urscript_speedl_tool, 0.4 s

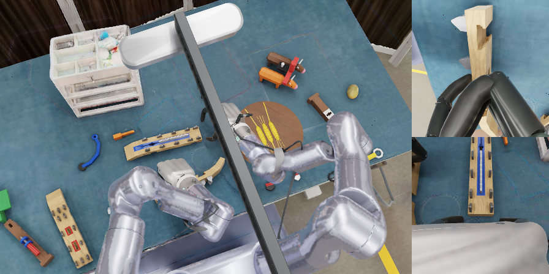R 1 1226 486, -68 71 -20, -28 0 96, 53, tips -16 92 122, -32 131 144, -31 74 86, -43 74 67, -58 71 57. L -74 1224 310, 26 96 -15, -37 24 90, 19, tips 18 97 114, 43 110 139, 34 77 77, 47 83 63, 62 81 51. Camera 1262, 0 94 35, 100 0 0

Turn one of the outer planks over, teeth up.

speedl(in_tool([0.034, 0.007, -0.028, 0.03, 0.09, 0.12]), a=5) # right
rq_move(98) # right
set_thumb([0.000, 0.000, 0.000]) # right
set_index([0.000, 0.000, 0.000]) # right
set_middle([0.000, 0.000, 0.000]) # right
set_ring([0.000, 0.000, 0.000]) # right
set_little([0.000, 0.000, 0.000]) # right
speedl(in_tool([-0.003, -0.009, -0.031, 0.01, 0.00, 0.00]), a=5) # left
rq_move(255) # left
set_thumb([0.000, 0.000, 0.000]) # left
set_index([0.000, 0.000, 0.000]) # left
set_middle([0.000, 0.000, 0.000]) # left
set_ring([0.000, 0.000, 0.000]) # left
set_little([0.000, 0.000, 0.000]) # left
